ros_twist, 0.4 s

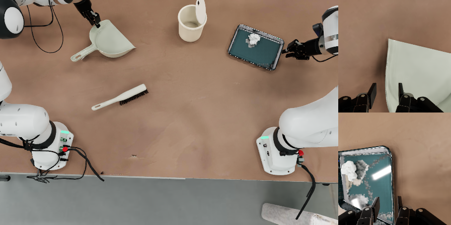R 450 -606 56, 21 52 -83, -32 -77 -56, 34. L 591 377 60, -16 -19 -97, -55 -80 24, 40. Camera -190 -8 1175, 27 -1 -96, 2 -100 1

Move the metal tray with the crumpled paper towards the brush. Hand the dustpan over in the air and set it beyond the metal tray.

right_twist: {linear: {x: 0.005, y: 0.014, z: -0.021}, angular: {x: 0.00, y: 0.00, z: 0.00}}
right_gripper: {position: 0.034}
left_twist: {linear: {x: -0.003, y: -0.006, z: -0.025}, angular: {x: 0.00, y: 0.00, z: 0.00}}
left_gripper: {position: 0.040}
